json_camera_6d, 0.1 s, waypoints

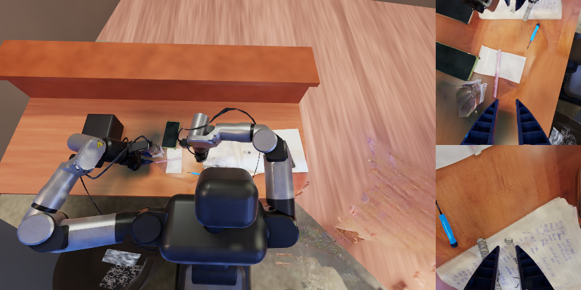R -64 60 1048, 1 39 92, 28 -89 37, 22. L -304 62 914, 46 23 86, 29 87 -39, 23. Camera 1025, 1 -40 -91
{"right": {"position": [-0.064, 0.060, 1.048], "rotation": [-0.959, -0.259, 0.116, 0.284, -0.885, 0.369], "gripper": 0.022}, "left": {"position": [-0.304, 0.062, 0.914], "rotation": [0.836, -0.432, -0.340, 0.293, 0.873, -0.389], "gripper": 0.023}}

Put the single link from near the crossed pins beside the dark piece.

{"right": {"position": [-0.065, 0.061, 1.056], "rotation": [-0.958, -0.262, 0.117, 0.287, -0.885, 0.366], "gripper": 0.021}, "left": {"position": [-0.304, 0.062, 0.914], "rotation": [0.837, -0.428, -0.341, 0.287, 0.874, -0.391], "gripper": 0.024}}
